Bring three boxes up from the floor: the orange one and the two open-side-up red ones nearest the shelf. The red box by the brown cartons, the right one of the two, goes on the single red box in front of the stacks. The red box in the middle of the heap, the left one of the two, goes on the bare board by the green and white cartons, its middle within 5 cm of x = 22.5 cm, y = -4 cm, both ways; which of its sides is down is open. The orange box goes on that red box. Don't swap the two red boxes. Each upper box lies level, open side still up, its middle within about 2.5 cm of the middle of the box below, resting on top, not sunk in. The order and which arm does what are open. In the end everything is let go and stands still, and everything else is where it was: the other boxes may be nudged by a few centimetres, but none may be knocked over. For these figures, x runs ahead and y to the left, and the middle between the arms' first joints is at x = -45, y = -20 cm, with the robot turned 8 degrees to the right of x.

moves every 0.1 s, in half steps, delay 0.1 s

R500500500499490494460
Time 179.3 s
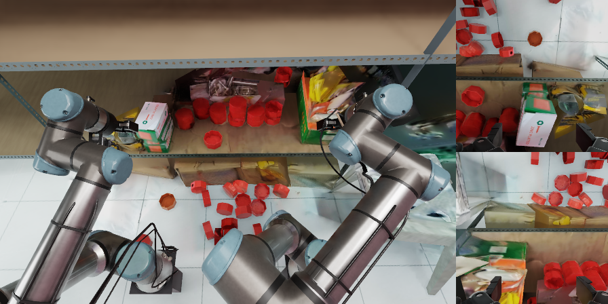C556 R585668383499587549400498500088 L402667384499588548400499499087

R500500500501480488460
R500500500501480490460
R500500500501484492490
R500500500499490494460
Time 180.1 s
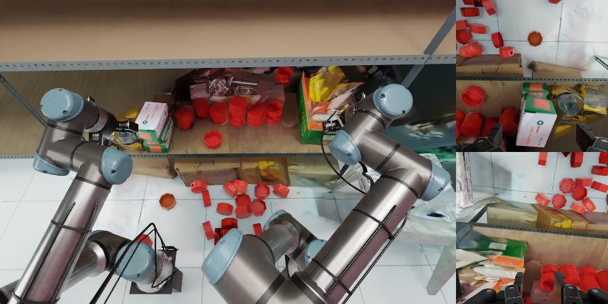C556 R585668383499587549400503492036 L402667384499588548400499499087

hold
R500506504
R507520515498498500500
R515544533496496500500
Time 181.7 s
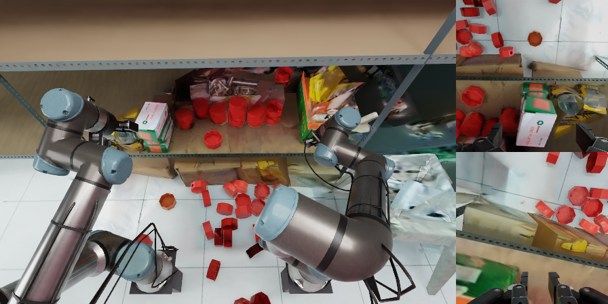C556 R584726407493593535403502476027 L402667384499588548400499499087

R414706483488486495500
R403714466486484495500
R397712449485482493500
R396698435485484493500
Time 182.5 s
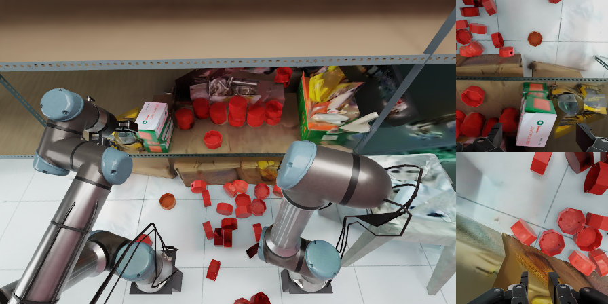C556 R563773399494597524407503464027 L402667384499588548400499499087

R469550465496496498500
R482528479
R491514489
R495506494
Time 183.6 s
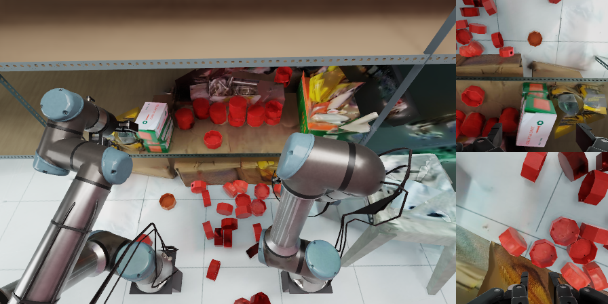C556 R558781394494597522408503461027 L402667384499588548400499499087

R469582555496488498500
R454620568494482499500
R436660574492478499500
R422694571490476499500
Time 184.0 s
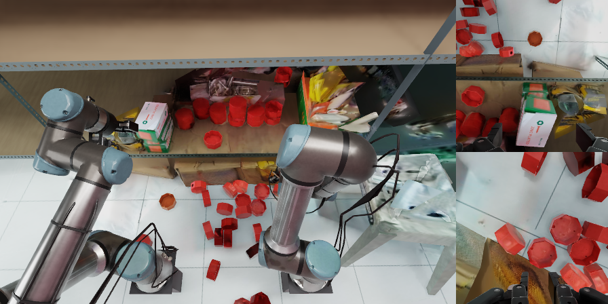C556 R555789399494598520410503457027 L402667384499588548400499499087

R411722558488474499500
R403740539488474499500
R424690521492480499500
R426688504492482499500
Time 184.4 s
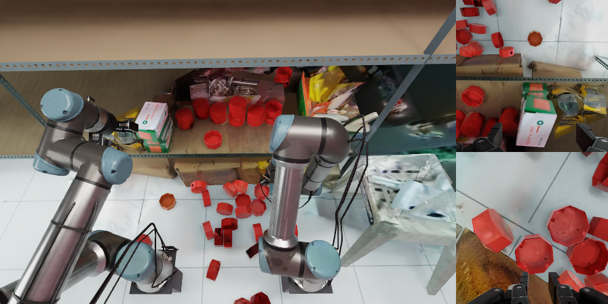C556 R546811406493599515414502449028 L402667384499588548400499499087

R431676490494484499500
R436664483494486499500
R448634482496488498500
R465592485496492498500
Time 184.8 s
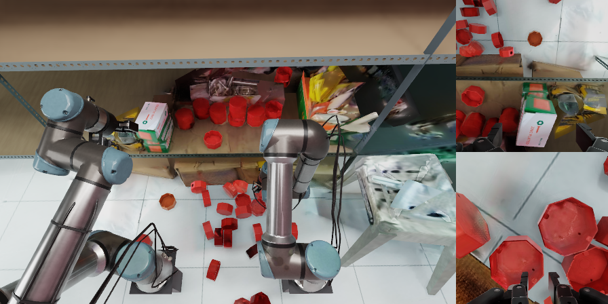C556 R537833407492599511418500442028 L402667384499588548400499499087

R479554490
R490528495
R496514498
R498506500
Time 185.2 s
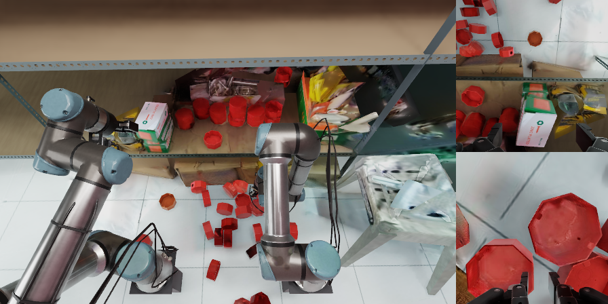C556 R533844405493599509420500440028 L402667384499588548400499499087

hold
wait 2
R501508508
R501514514
R504520518
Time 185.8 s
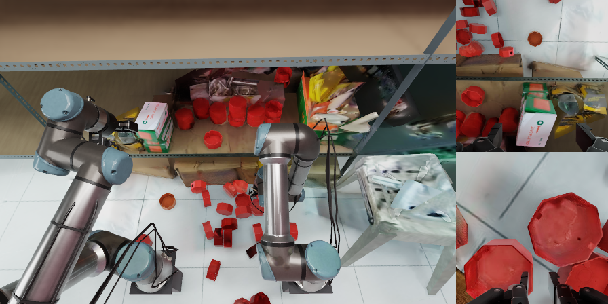C556 R533845405493599509420500440028 L402667384499588548400499499087

R504522518500498500500
R504520518
R503522512
R503522508
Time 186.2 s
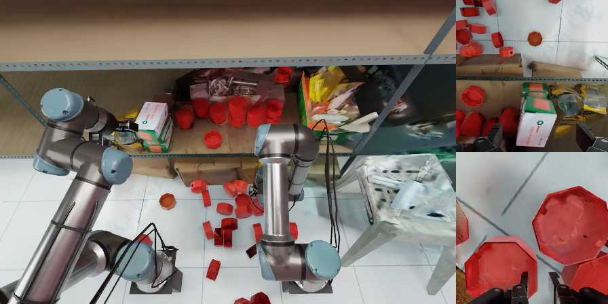C556 R533847407493599509421500439028 L402667384499588548400499499087

R502522504
R500520502
R500518502
R500516502
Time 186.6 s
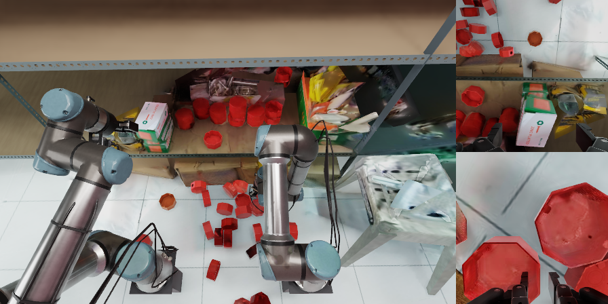C556 R533850408493599509421500439028 L402667384499588548400499499087

R500516502
R500514502
R500512500
R500512500
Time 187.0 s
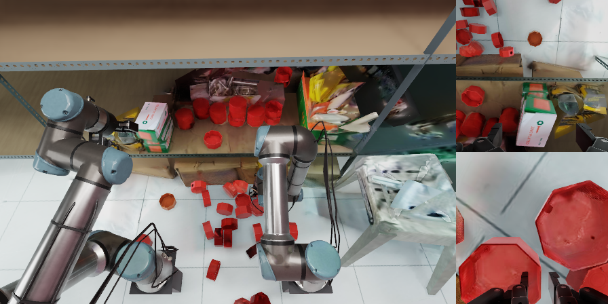C556 R533851408493599509421500439028 L402667384499588548400499499087

R500510500
R500510500
R500508500
R500508502
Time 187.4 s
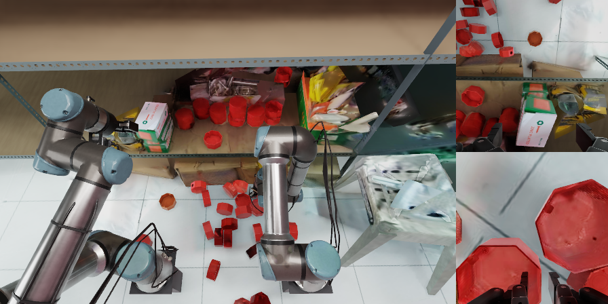C556 R533853408493599509421500439028 L402667384499588548400499499087

R500508502
R500508502
R500508500
R500508500
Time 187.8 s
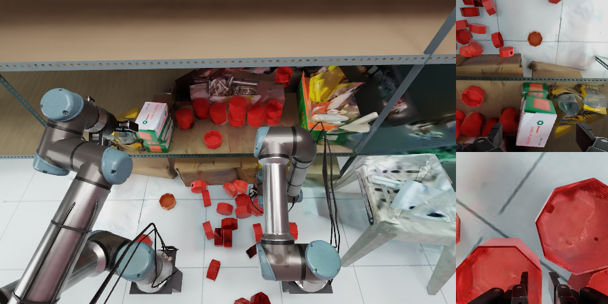C556 R533854408493599509421500439028 L402667384499588548400499499087

R500508500
R500508500
R500508500
R500506500
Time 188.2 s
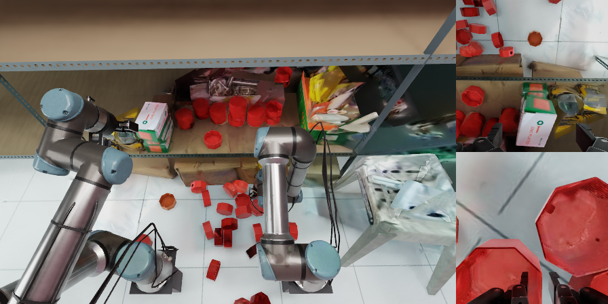C556 R533855408493599509421500439028 L402667384499588548400499499087

hold
hold
hold
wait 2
R500498502500500500473
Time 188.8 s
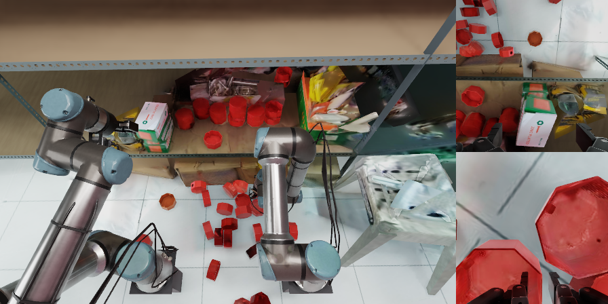C556 R533855408493599509421500439028 L402667384499588548400499499087

R500498502500500500473
R500498502500500500473
hold
R500498500500500500484
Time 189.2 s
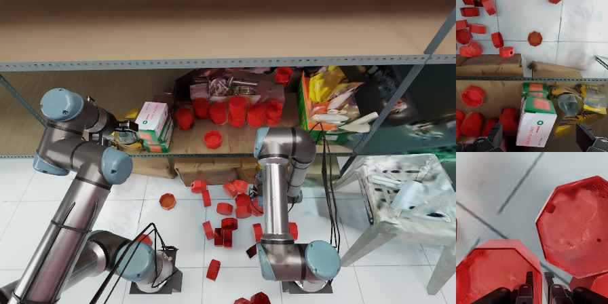C556 R533855408493599509421500439016 L402667384499588548400499499087

hold
R500486500
R500474498
R502462498
R502454498
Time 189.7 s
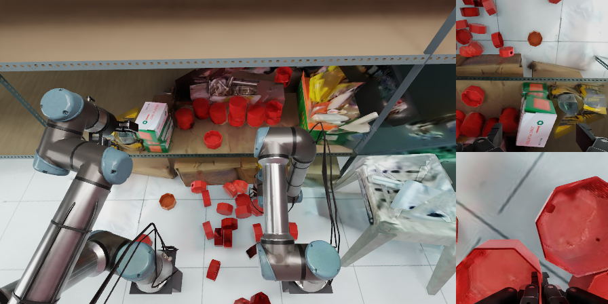C556 R533854408493599509421500439005 L402667384499588548400499499087

R502450498
R500450498
R500448496
R500448496
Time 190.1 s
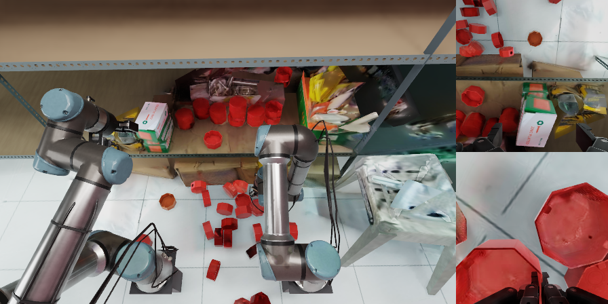C556 R533849408493599509421500439005 L402667384499588548400499499087

R500460496
R499464488
R500466482
R500466474
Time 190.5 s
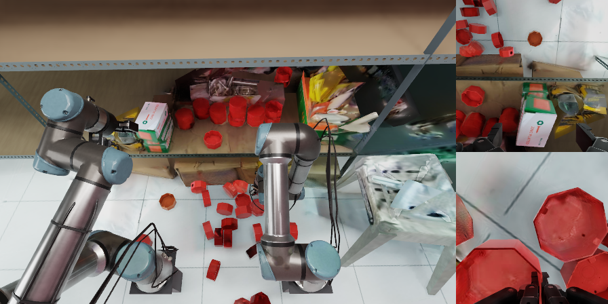C556 R533844407493599509421500439005 L402667384499588548400499499087

R499466470
R499464468
R499464466
R499464466
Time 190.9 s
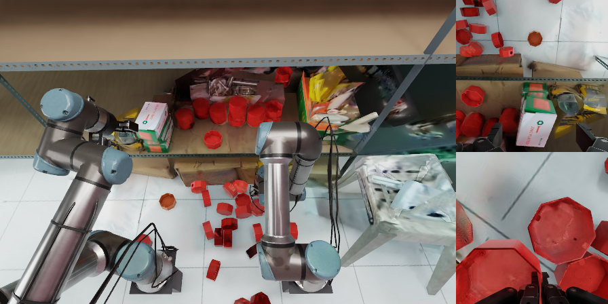C556 R533840403493599509421500439005 L402667384499588548400499499087

R499462464
R500470472
R500478480
R501486488
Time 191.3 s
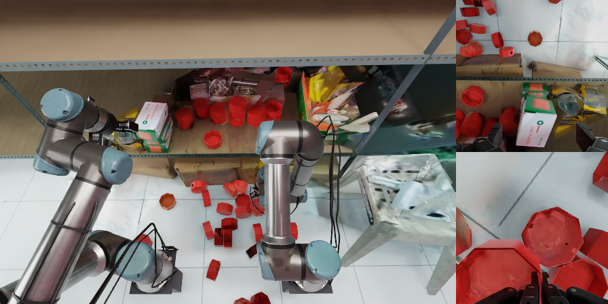C556 R533836399493599509421500439005 L402667384499588548400499499087

R499492494
R500496498
hold
hold
